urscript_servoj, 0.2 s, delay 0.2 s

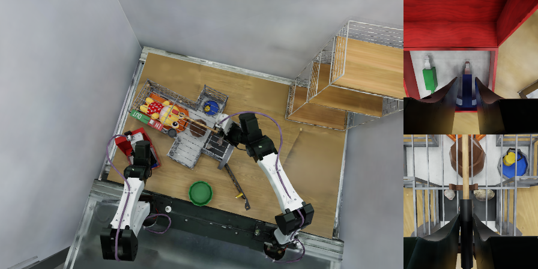R joints 36 116 106 -42 -29 -32, 378 40 161, 16 70 -69, 97 -23 -1, 18. L joints 9 62 31 -31 -14 -24, 212 366 35, 39 30 -87, 60 -80 0, 24. Camera 172 93 1117, 19 4 -98, 23 -97 0
servoj([0.6200, 2.0288, 1.8454, -0.7283, -0.5046, -0.5548]) # right
rq_move(199) # right
servoj([0.1531, 1.0867, 0.5388, -0.5486, -0.2394, -0.4171]) # left
rq_move(180) # left

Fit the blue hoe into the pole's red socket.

servoj([0.6191, 1.9983, 1.7995, -0.7002, -0.5091, -0.5522]) # right
rq_move(161) # right
servoj([0.1531, 1.0882, 0.5391, -0.5483, -0.2385, -0.4155]) # left
rq_move(255) # left
